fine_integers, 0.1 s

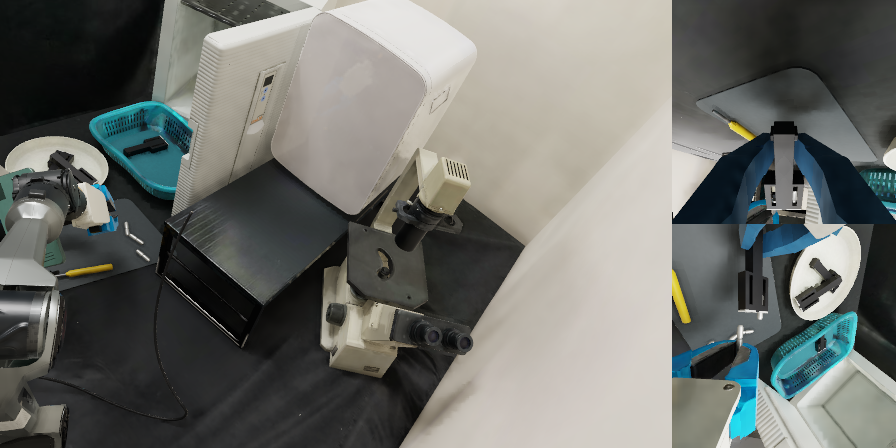R 321 -8 108, 53 32 -79, 31 79 53, 6. L 231 88 48, 37 -57 -73, 69 70 -19, 15. Camera -108 -560 879, 71 23 -67, 57 -75 35
32148,-826,10836,6235,25226,6349,631,23101,8766,4820,8576,23212,-5860,1469

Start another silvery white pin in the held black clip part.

31930,-83,12330,6088,25053,6687,182,23077,8746,4825,8604,23220,-5871,1024
